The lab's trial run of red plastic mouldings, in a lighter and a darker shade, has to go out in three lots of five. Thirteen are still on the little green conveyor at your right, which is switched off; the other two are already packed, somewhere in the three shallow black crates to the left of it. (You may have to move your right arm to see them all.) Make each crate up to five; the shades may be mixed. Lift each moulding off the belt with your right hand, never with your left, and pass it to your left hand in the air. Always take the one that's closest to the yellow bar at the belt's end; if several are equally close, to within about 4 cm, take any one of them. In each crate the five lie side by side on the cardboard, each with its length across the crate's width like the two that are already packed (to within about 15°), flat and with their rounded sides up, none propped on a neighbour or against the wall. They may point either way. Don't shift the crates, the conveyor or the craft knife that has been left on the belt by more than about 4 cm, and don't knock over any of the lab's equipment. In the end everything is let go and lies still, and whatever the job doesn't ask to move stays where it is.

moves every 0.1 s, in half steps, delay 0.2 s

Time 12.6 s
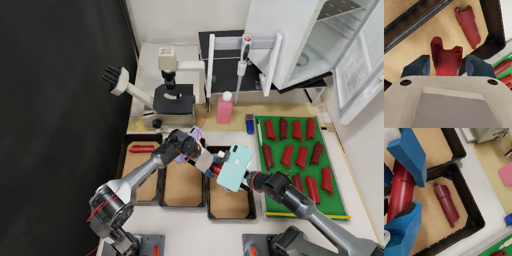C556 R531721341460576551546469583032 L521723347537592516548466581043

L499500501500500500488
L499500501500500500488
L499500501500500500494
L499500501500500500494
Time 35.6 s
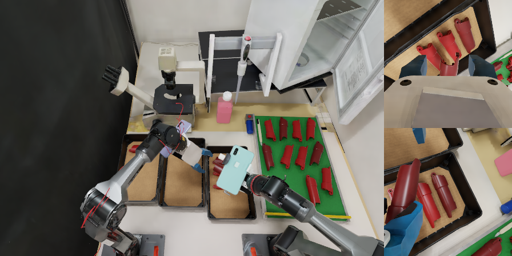C556 R535723340467578553547465581036 L511718350542590514545466583053

R484480512507496502500 L497494497
R490480512507496502500 L497496497
R494480511506498500500 L497498497
R495482510
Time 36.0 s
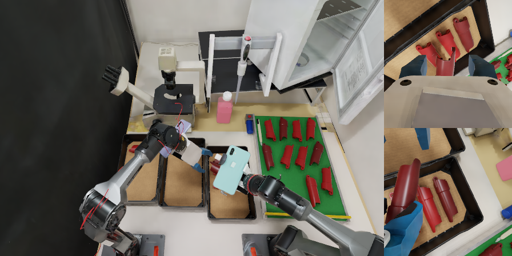C556 R532723340466578553546464581036 L511716350542589515545465582053

R497484508
R498484507
R500488506
R501492504
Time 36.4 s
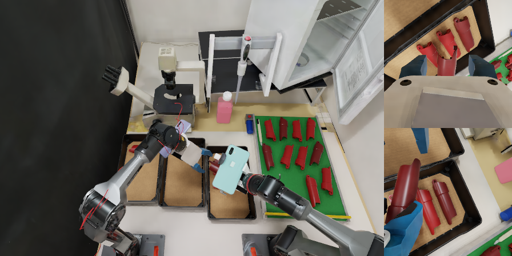C556 R531722341466577554545463581036 L511716350542589514545465582053

hold
hold
R504502499
hold
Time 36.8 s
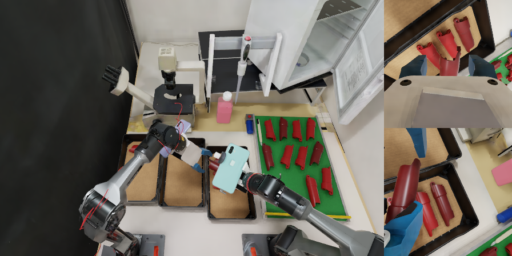C556 R531720341466576555546462581036 L511716350542590514545465582053

hold
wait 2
L520518501500506494500
L540536502500510489500
L551540499499510490500
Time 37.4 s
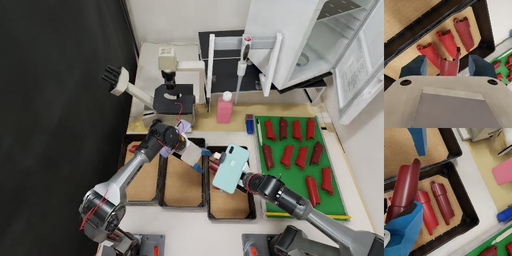C556 R531720341466577555545463581036 L511716350542590515546465582053

L555542495498504491500
L549534491
L540528490
L529522493
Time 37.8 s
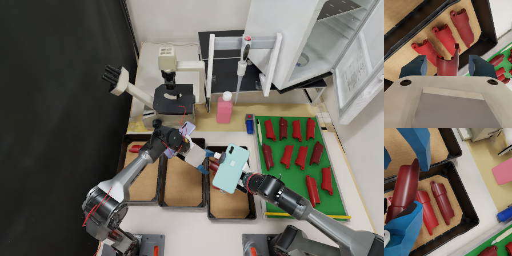C556 R531720341466577555545463581036 L516720350546588514549462579053

L521520494
L516518496
L511518498
L510516499496498498494
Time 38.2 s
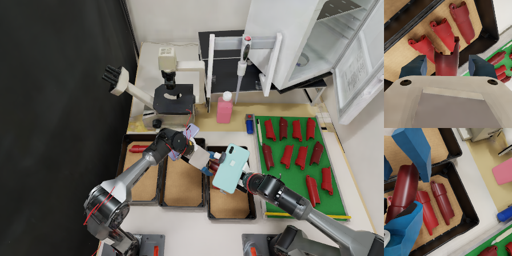C556 R531720341466577555545463581036 L520722349547587514549461578053

L510516499497498500494
L510516499497498500488
L509514498497498500488
L504508499497500500488
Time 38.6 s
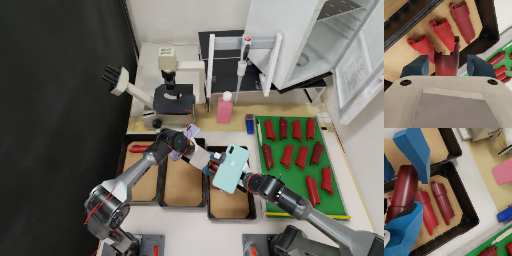C556 R531720341466577555545463581036 L520722349547587514548462579047

L501502499497500500488
L501500499499500499488
L500498500500500500488
L500498500500500500494
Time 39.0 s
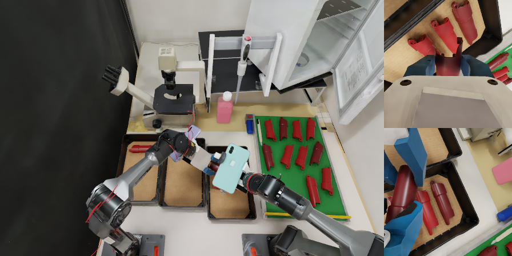C556 R531720341466577555545462581036 L521724349547588513548463579033

L500498500500500500494
R499500499501500501514 L500498500500500500494
R499500499501500501514 L500498500500500500504
R500500500500500500509
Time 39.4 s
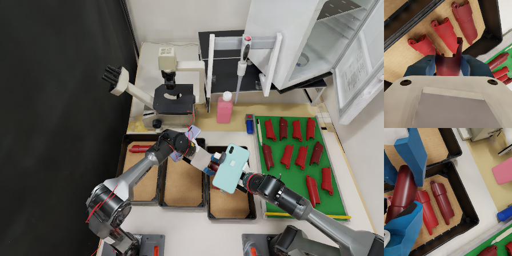C556 R531720341466577555545462581038 L521724349547588513548463579033

hold
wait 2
R509492489
R519484480
R545478466499502501500 L503500494497496500500
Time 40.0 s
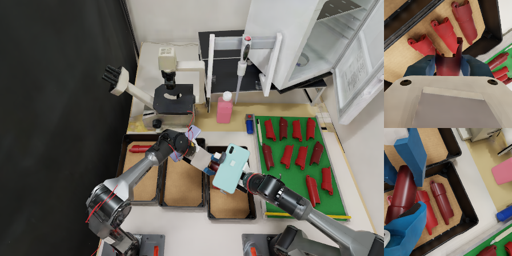C556 R531720341466576555545462581048 L521724349547587513548463579033

R567478460499504501500 L503502489493492501500
R558488466 L505502487493494501500
R565502470496510498500 L505506482489490502500
R575508475497514500500 L507508478487486504500
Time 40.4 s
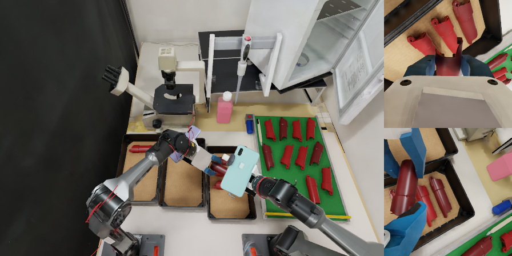C556 R538715338465574557547462579048 L522724348547587512546464581033

R584510477499518501500 L508512473484484504500
R589512475500520500500 L508514471484482506500
R586514475500524500500 L505516471484480506500
R580516478500524500500 L504518472484482509500
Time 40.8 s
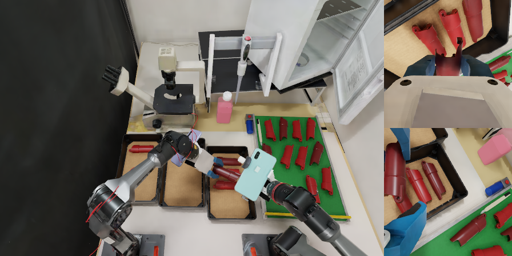C556 R550715335469573561554461574048 L524724344546588509539471587033

R582516479503528500500 L504520472484480509500
R582518479503532500500 L504524469484480509500
R563516480500526500500 L502518476488484508500
R567516482500532500500 L502520476487484509500
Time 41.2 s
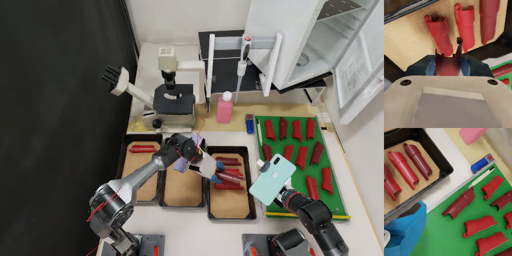C556 R564715332479570568565458563048 L526726339543590506529481594033

R573518482499536499500 L501526472485482511500
R553516484497528500500 L499522479490488509500
R556516484494530500500 L499520482491488508500
R567516484494538500500 L501520480490486509500
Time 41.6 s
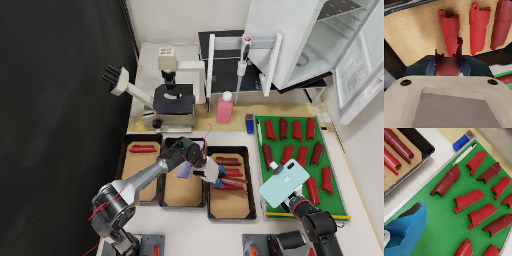C556 R576717330492569572576457549048 L528728335539592502519489598033

R581520482493546501500 L502522479490484509500
R587522480489548502500 L502524479491484511500
R579524479484546504500 L502520482493488510500
R557520485488528508500 L499514490497492508500
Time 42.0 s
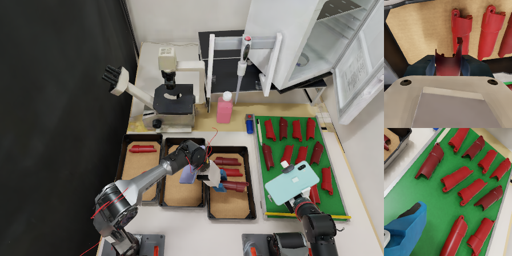C556 R586719328508570571585458532048 L529731331536593499511497599033

R551518488488526514500 L498512491497494508500
R558514492491524519500 L499512493498494507500
R567516496490528525500 L499514493498494507500
R541508500495516518500 L497512494500496506500
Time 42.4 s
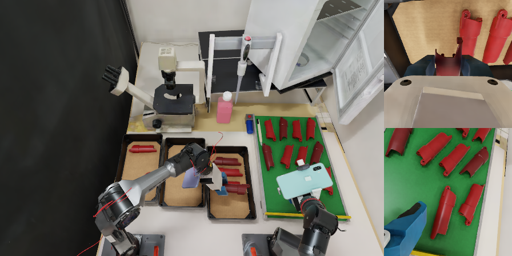C556 R599723324522576561591462514048 L530733328533594498505501600033

R543510499498516521500 L497510497
R547512498498516524500 L496508498501500504500
R550512498499516523500 L496508498500500506500
R544510500502514520500 L494508500
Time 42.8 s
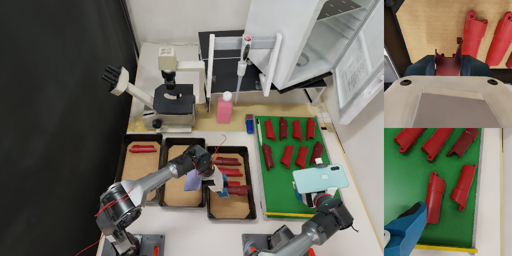C556 R609726322522581554596473503048 L531734327531595497501503600033

R534508501503510519500 L496506501
R528506501505508517500 L493504501
R521504502505506514500 L494504503
R515502505505504512500 L494504503
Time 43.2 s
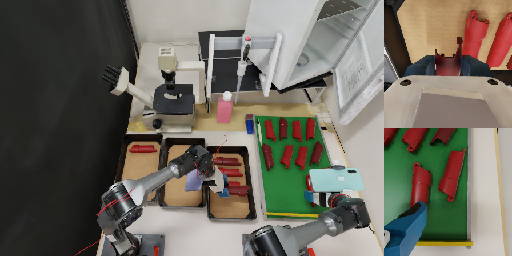C556 R617728321518584552598482494048 L531734327531595497500504600033

R513500505507502510500 L496504501
R510500505507502510500
R510500505505502512500
R511500506504502510500 L499502499500498500500
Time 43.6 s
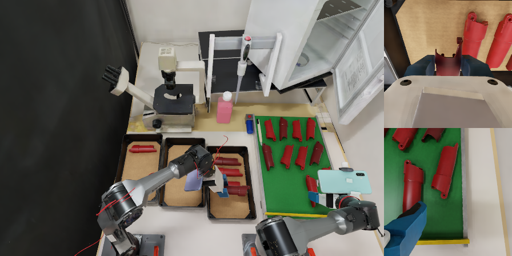C556 R621729320516584552599487491048 L530735327530595497501502600033

R507498507505502509500
R501498507504502507500
R497496508504500504500
R495496507
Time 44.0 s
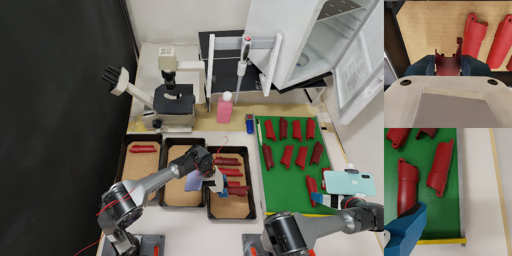C556 R623731320514584552599491489048 L530735327529596497501502600033

R495496507
R494496508
R495496507
R497496506
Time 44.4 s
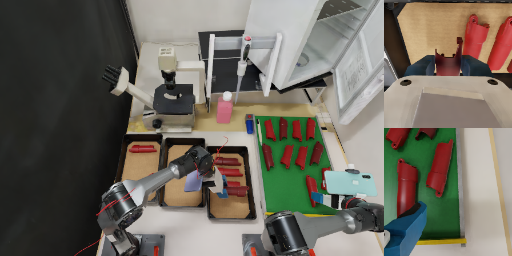C556 R623730320513584553599492488048 L530735327529596497501503600033

hold
hold
hold
hold
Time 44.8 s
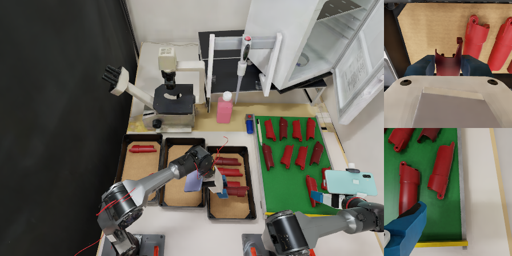C556 R623730321512583554599493489048 L530735327529596497500503600033

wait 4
R500522506 L500530503
R498544513503502500500 L501560504
R497546511 L504558507
R502546511 L508560509
R504544510 L510562507
R505542509 L510558507
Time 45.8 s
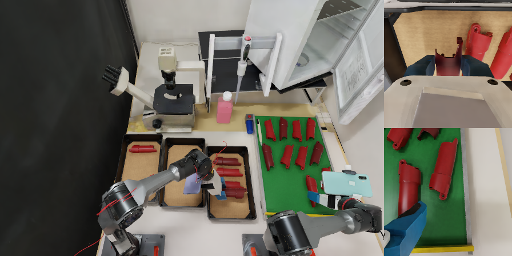C556 R621735322511583555599495488048 L529742327528596498500502600033

R504536507 L508552509
R504524504 L507534507
R503516503 L505524506
R503510500 L504516504
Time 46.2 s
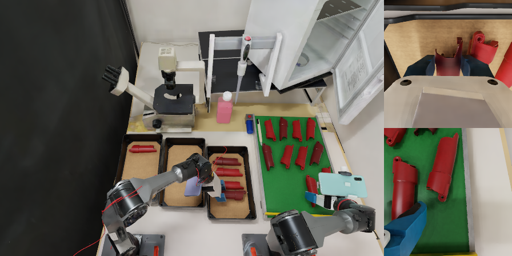C556 R622740323511583555599495488048 L529750327528596498501502600033

R501508499 L506512503
R501508499499498499494 L503512503497500500514
R501508499499500499494 L503510503497500500509
R500506500499500499488 L504508504
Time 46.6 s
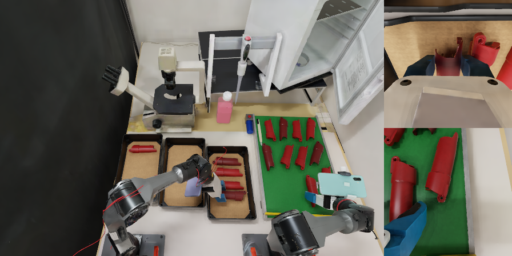C556 R622741324512583555599494488047 L530751327529596498502502600035

R500504500500500500488 L504504504
R500500500500500500488 L504500504
R500500500500500500488 L503496503
R499500499500500500488 L503496503
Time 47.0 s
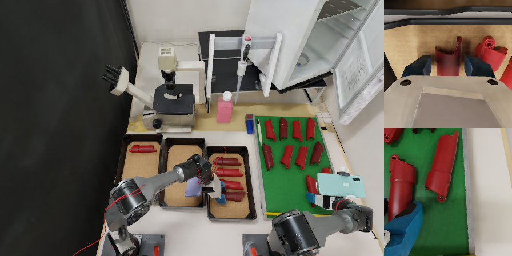C556 R622742324512583555599494488033 L530752327528596496501503600042

R500500500500500500494
R500500500500500500494
R500484497500500500494 L500486497
R500466494500500500504 L499474496
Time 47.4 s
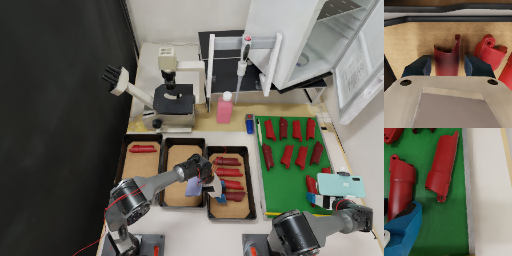C556 R622742324512583555599494488032 L530752328529596497501503600042

R495442491499498499500 L498450491
R485426487496496496500 L495430488
R459432491493488490500 L488414492500502500500
R436446496491482484500 L480410499504504499500
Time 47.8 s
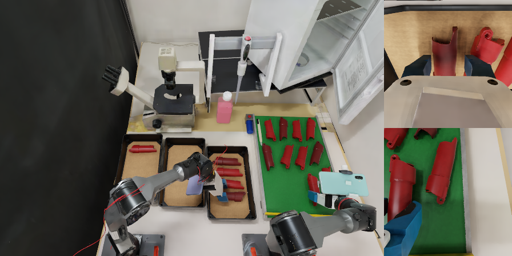C556 R622737324512582555599493489032 L532748328530595497501503600042

R418464502491474478500 L468420510510512499500
R412474505491470476500 L460430521514518498500
R438488500492478483500 L465454518513516499500
R442492499498478483500 L462460524514518498500
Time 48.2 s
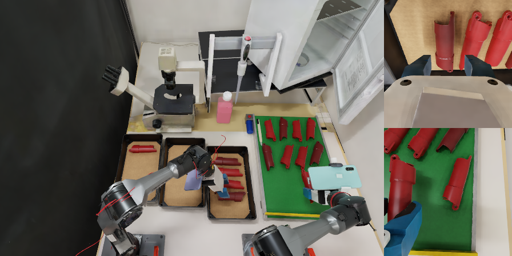C556 R612728325514583554598483501032 L531735329533594498504501600042

R442488505502474479500 L459460529519522497500
R430488510505466479500 L455456534521526497505
R432486511508464479500 L456456532521526497505
R436482513511462482500 L458460528520524498505
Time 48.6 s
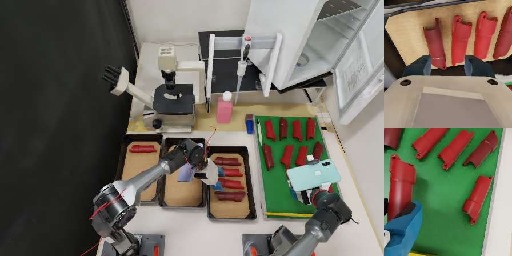C556 R600726326513582556595473518032 L525728334535594503514492599043

R437484514509462486500 L461464525519524497500
R434484517510460491500 L464466523517522498500
R433482518512460492500 L468470521516522499500
R428482520510460493500 L471472516514520501500
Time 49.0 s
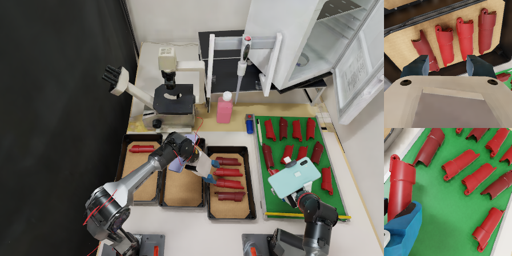C556 R586725329504579562585465539032 L519723341538592509526480594048

R425482522509460495500 L473476514514518501500
R454484518507476496500 L480482505508512500500
R454484521507478496500 L481484503507510499500
R444482525507474496500 L484484504507510499500
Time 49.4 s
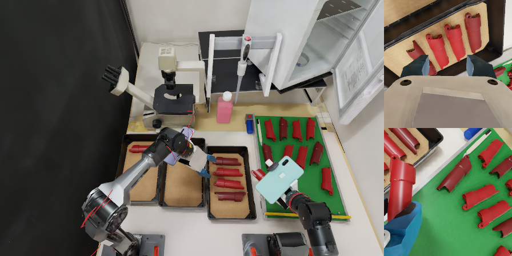C556 R573724330489577563572463558032 L515720346539591512536473589048

R446480528506476497500 L486484502506510500500
R441476530507478496500 L486486502506508500505
R432476533507478496500 L487486501506508500505
R428478531507480499500 L486488499504508502500
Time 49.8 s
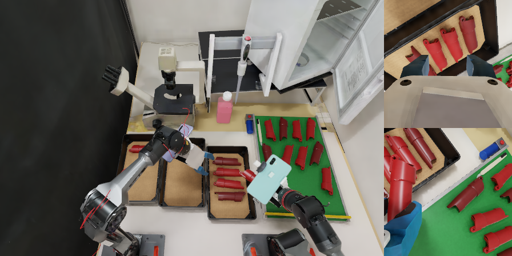C556 R563724332481577561562462568032 L513718348540591514540469586049

R424478532510482499500 L487488498504506502500
R419478533510484499500 L489488497503506500500
R419476533510486499500 L489490497
R442476529508490500500 L490490495501504501500
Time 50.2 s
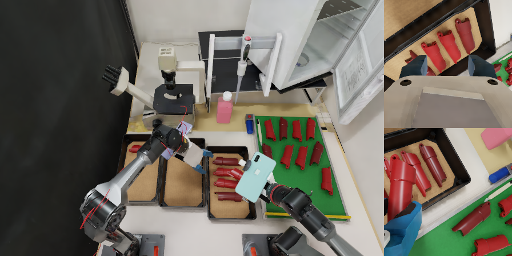C556 R552723335475577558552461576032 L512718350540590515543466584052

R449478525510492502500 L493492493
R455482522510494502500 L493494490
R455482522508496503500 L493496490
R460482521507496502500 L493494490
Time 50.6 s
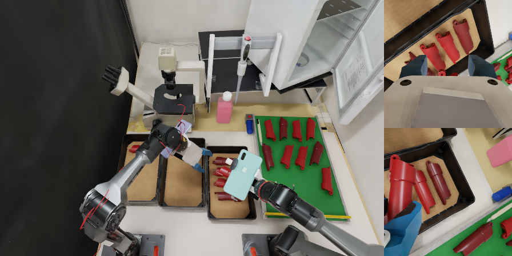C556 R542722337472577557547459578032 L511717351541590516544465583052

R464480520507496502500 L493494490500502500500
R470482517507496502500 L493494493
R475480517508498503500 L494496497
R477482516508498503500 L497502497
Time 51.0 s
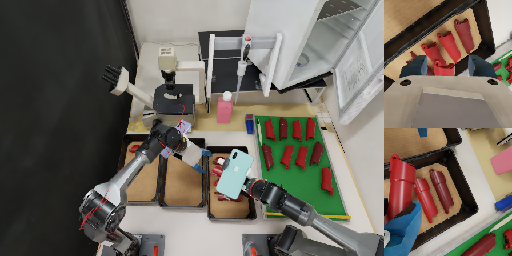C556 R536723338471577557545459579032 L511716350541590516545465582052

R477482516507498502500 L499504496
R475482517507498502500 L500504497
R480482516507498502500 L499504499
R487482515507498502500
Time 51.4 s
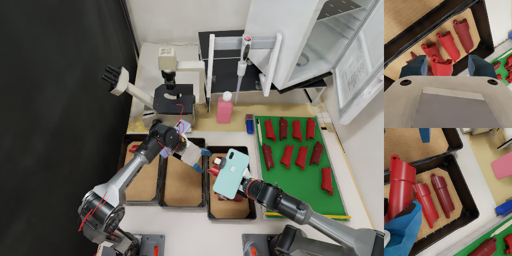C556 R533723339470577557544458579032 L510716350541590516545465582052

R491482514507498502500
R492482512507498502500
R492482512507498502500
R492482512507498502500
R494486511506500503500
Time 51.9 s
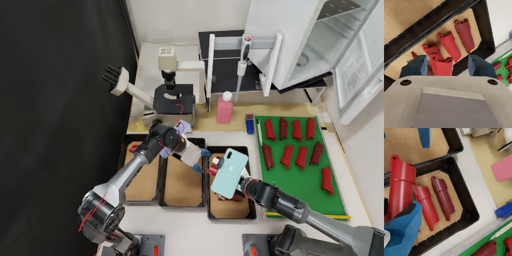C556 R532723339470576557544458579032 L510716350541590516545465582052

R495490507
R500496503
hold
hold
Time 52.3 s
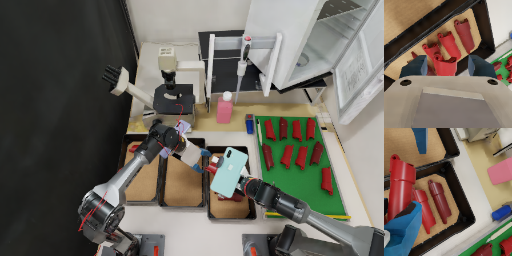C556 R531721341469575559544456578032 L510716350541590516545465582052

hold
L519516497500496500500
L536534492501490499500
L547538492501490499500
L548532496503492500500
L538522503504496502500
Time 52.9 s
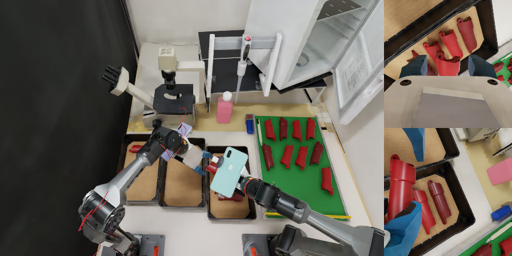C556 R531721341469575559544456578032 L513719348541590516543466583052

L529522505
L520520506
L512516508
L510512507
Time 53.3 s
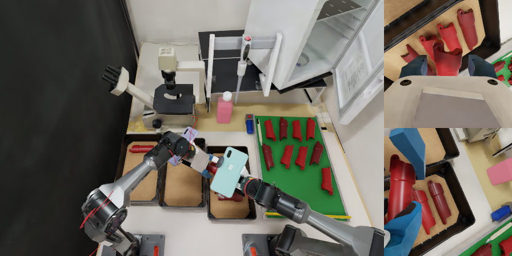C556 R531720341469574559544456578032 L518722347541590517541465584052

L507510507
L504510507503500500494
L504510507501500501494
L504508507501500501488
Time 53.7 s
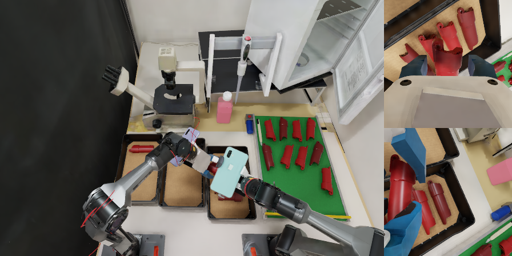C556 R531720341469574559544456578032 L519722347541590517541465584052

L503506506501500501488
L503502506503500500488
L503498503503500500488
L503498503501500499488
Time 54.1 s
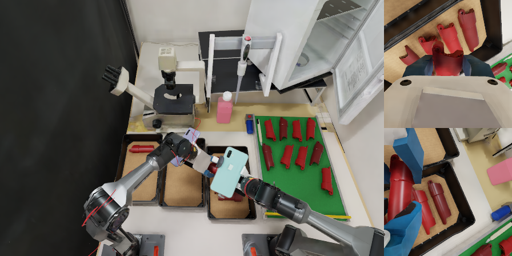C556 R531720341469574559544456578032 L519724347540590517541465584037

L501498501501500499494
L501498501501500499494
R500500500500500500514 L501498501501500499494
R500500500500500500514 L500498503500500500504
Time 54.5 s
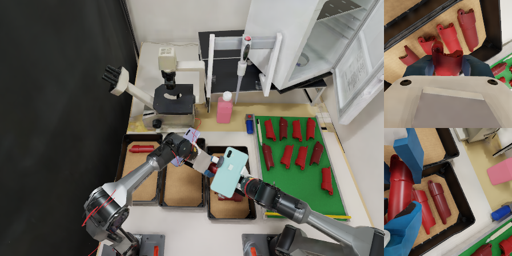C556 R531721341469574559544456578032 L519724347540590518541465584036

R500500500500500500509
R500500500
hold
hold
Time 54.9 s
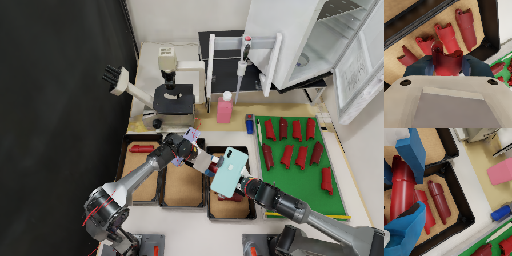C556 R531721341469574559544456578045 L520724348540590519541464584036

R510492491
R522484483 L497502497
R549480474499504499500 L500502489496496501500
R574482468496508498500 L504504480494492500500
R562492473496508498500 L505502482494492500500
R569504480494514500500 L508504468490490498500
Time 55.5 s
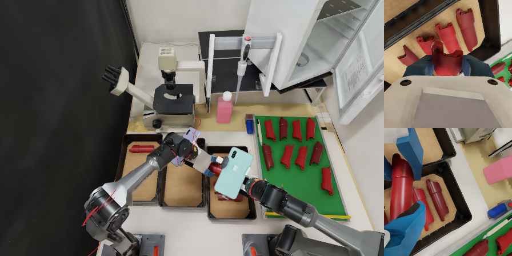C556 R535717339468573561546456577045 L520724347540590518541465585036

R578510485494518503500 L509504456486486497500
R584510488493520504500 L511504449485484498500
R587512488493526504500 L514504444482482498500
R587514488494530505500 L515504440480480499500
